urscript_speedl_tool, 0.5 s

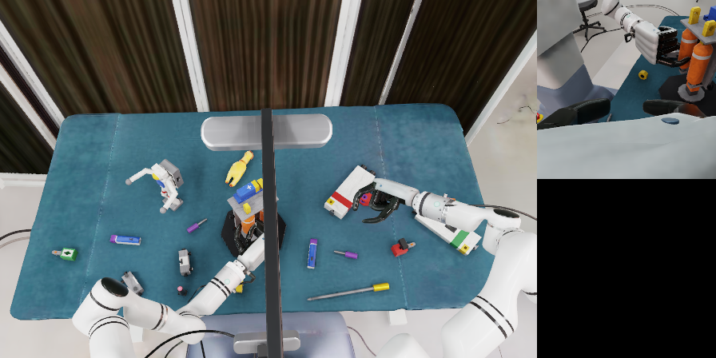R 221 981 452, -81 38 -44, -43 12 89, 33, tips -10 97 122, -26 122 149, -24 69 86, -40 74 74, -55 78 62. L -62 1090 476, -32 30 90, 95 2 33, 37, tips -12 93 124, 3 126 151, 10 72 83, 28 75 80, 45 79 71. Camera 1238, -1 87 49, 100 1 0

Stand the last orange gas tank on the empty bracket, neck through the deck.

speedl(in_tool([0.000, 0.000, 0.000, 0.00, 0.00, 0.00]), a=5) # right
rq_move(162) # right
set_thumb([0.000, 0.000, 0.000]) # right
set_index([0.000, 0.000, 0.000]) # right
set_middle([0.000, 0.000, 0.000]) # right
set_ring([0.000, 0.000, 0.000]) # right
set_little([0.000, 0.000, 0.000]) # right
speedl(in_tool([-0.017, 0.001, 0.006, 0.00, 0.01, 0.00]), a=5) # left
rq_move(255) # left
set_thumb([0.000, 0.000, 0.000]) # left
set_index([0.000, 0.002, 0.000]) # left
set_middle([0.000, 0.000, 0.000]) # left
set_ring([0.000, 0.000, 0.000]) # left
set_little([0.000, 0.000, 0.000]) # left
